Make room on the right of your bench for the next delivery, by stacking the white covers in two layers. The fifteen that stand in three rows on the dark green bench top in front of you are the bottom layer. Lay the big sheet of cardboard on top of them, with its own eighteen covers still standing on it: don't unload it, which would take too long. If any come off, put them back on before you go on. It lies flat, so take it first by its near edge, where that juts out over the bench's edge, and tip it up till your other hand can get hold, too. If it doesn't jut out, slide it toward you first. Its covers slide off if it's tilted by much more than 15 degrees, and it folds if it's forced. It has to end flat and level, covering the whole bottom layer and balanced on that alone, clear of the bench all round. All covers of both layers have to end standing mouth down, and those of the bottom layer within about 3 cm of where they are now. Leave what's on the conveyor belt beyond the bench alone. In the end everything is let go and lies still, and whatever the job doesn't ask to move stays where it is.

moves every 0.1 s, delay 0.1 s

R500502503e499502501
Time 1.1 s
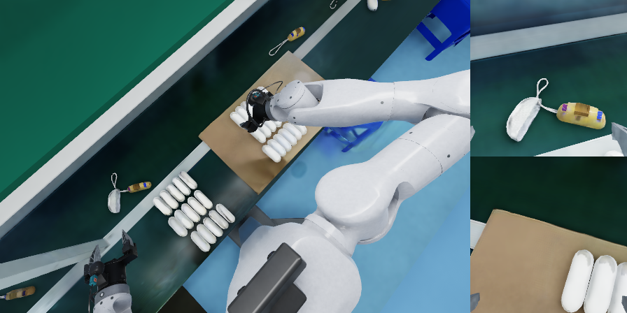C578 R514683328451583525547501588082e614597294 L409678224456554571586501552083e471620111

R501506512499502499500e497506504
R503512523498504497500e493512509
R503518532498505496500e490517513
R502523538497506496500e485521517
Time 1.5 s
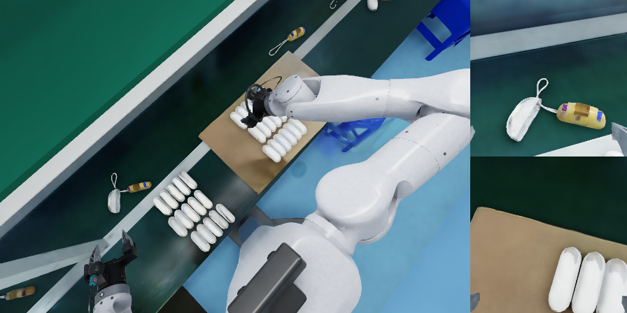C578 R515687336456586526551501586082e612601298 L409678224456554571586501552083e471620111

R502527541496506495500e481524519
R502529543495507494500e477525520
R501529542495508493500e473525521
R500529539494507493500e470524520
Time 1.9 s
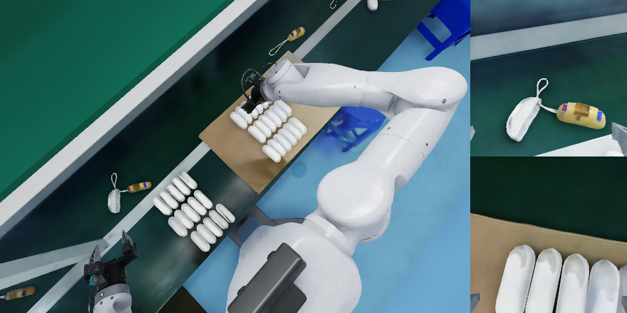C578 R518698351465591524559501581082e605609304 L409678224456554571586501552083e471620111

R499528535494507493500e467522519
R498525532495507493500e466520517
R496520526495506493500e467517514
R496516521495505494500e469513512
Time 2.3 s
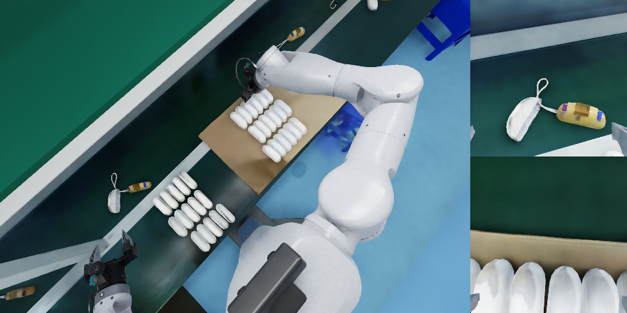C578 R519708365478596519567501575082e593617311 L409678224456554571586501552083e471620111

R495512516496504496500e474510509
R496508511497503497500e480507506
R497505506498501498500e487504504
R498502503e494502502
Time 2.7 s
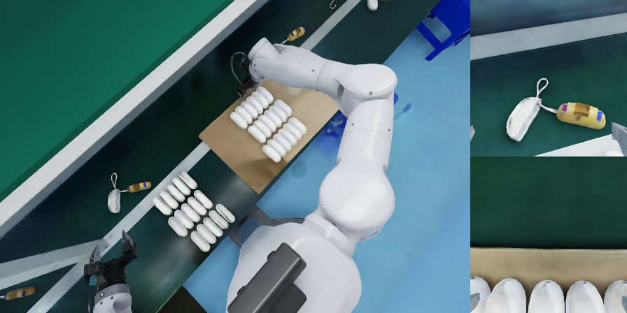C578 R518713371484598515570501571082e584621314 L409678224456554571586501552083e471620111

hold
hold
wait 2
R499506500
R499511501
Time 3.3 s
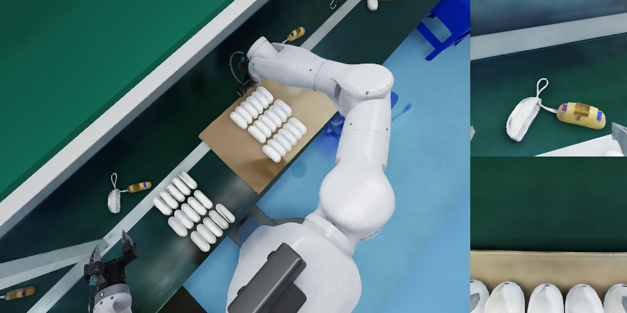C578 R518713371485598514570500571082e583621314 L409678224456554571586501552083e471620111

R499513500
R500512500
R500511500
R500509500e494496503
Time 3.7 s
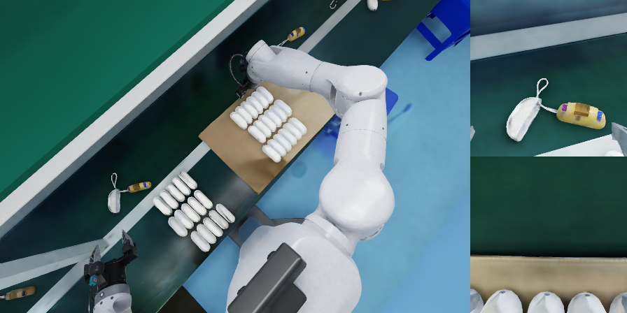C578 R517718372485598514570501571082e581623315 L409678224456554571586501552083e471620111

R500509499e494495503
R499505502
R499505502
R499506501
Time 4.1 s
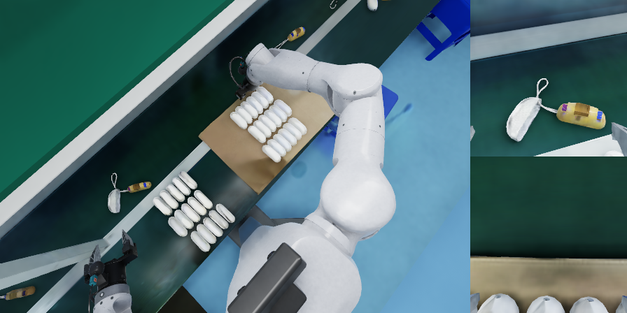C578 R517721372485598514570501571082e579622316 L409678224456554571586501552083e471620111

R500507500
R500506499
R501506500
R501505500e495496502
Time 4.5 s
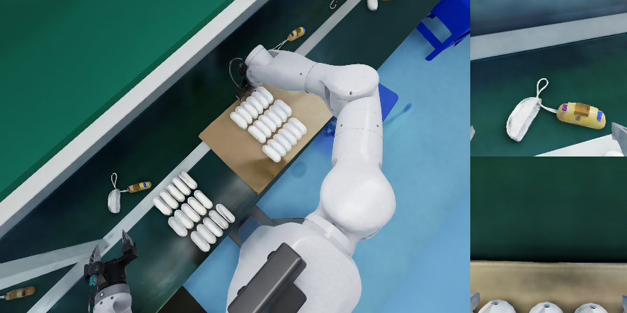C578 R517723372485598514570501571082e577623316 L409678224456554571586501552083e471620111

R501505500e495495502
R499503502
R498503501
R499504500
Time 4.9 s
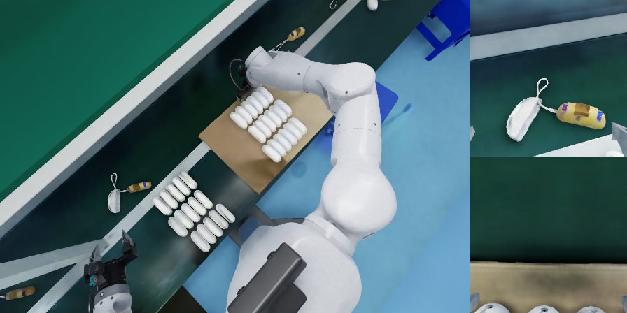C578 R517725372485598514570500571082e576622316 L409678224456554571586501552083e471620111

R501505500
R501505500
R501505500
R500505500
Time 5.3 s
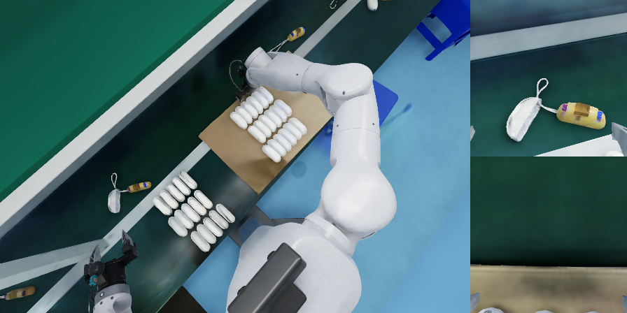C578 R516726373485598514570501571082e575623316 L409678224456554571586501552083e471620111

R500504499e495496502
R501502499e496495502
R500499502
R499499501
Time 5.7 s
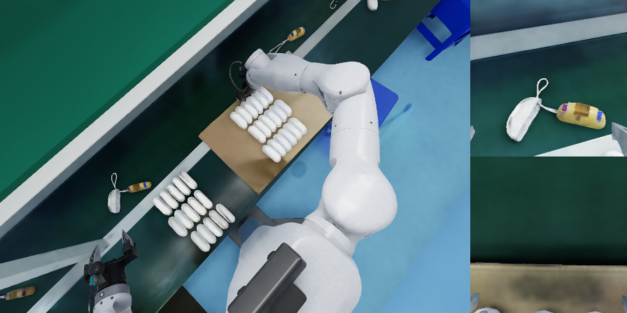C578 R517727372485598514571501571082e573622317 L409678224456554571586501552083e471620111

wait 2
R500501500
R500503500
R500504500
R500504500
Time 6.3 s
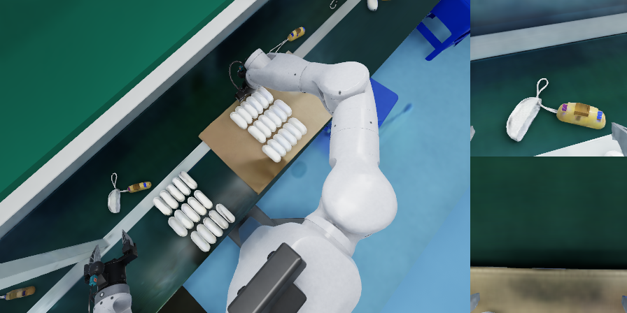C578 R516728373485598514570501571082e573622317 L409678224456554571586501552083e471620111

R500504500
R501505499
R501504499
R501503499
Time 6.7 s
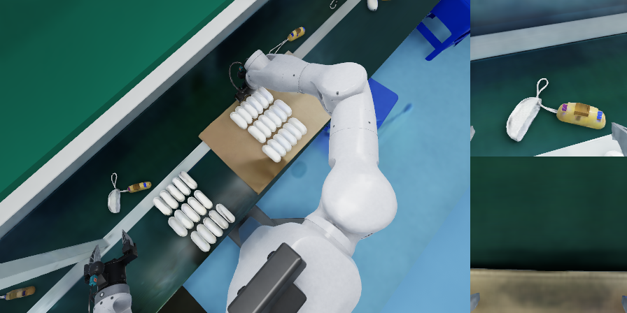C578 R516729373485598514570501571082e572623317 L409678224456554571586501552083e471620111

R500502500
R500502500e496496502
R500503500e496496502
hold
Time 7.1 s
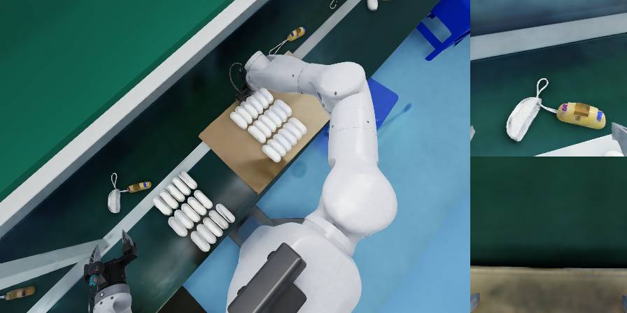C578 R517730372485598514570500571082e572622317 L409678224456554571586501552083e471620111

R499501500
R500502500
R500502500
R501503500
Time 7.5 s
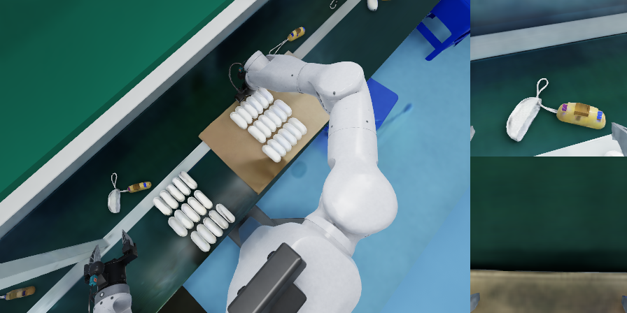C578 R516730373485598514570500571082e571622317 L409678224456554571586501552083e471620111

R501503499
R500503499
R500503499
R500503500
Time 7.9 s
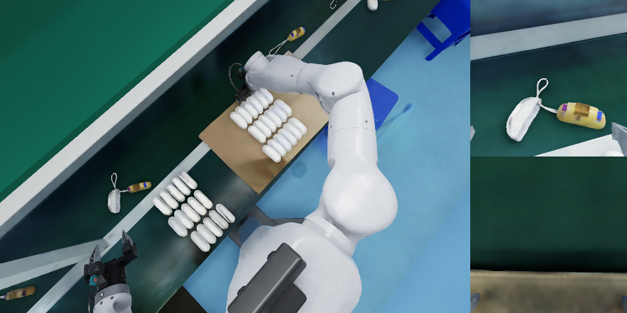C578 R516731373485598514570500571082e571623317 L409678224456554571586501552083e471620111

R501502500
R500502500
R500500500
hold
